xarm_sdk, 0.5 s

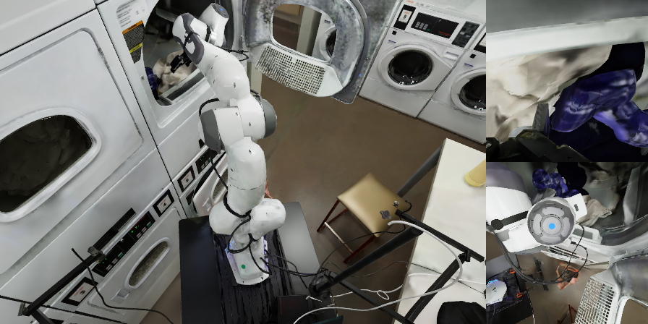R 696 167 1542, 26 55 -80, -70 67 24, 88. Camera -351 84 2283, 56 -11 -82, -19 -98 0
arm.set_servo_cartesian([695.6, 167.2, 1542.1, 163.4, 33.9, -143.2])
arm.set_gripper_position(850)

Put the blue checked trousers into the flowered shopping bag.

arm.set_servo_cartesian([730.4, 248.8, 1508.8, 161.0, 30.3, -139.6])
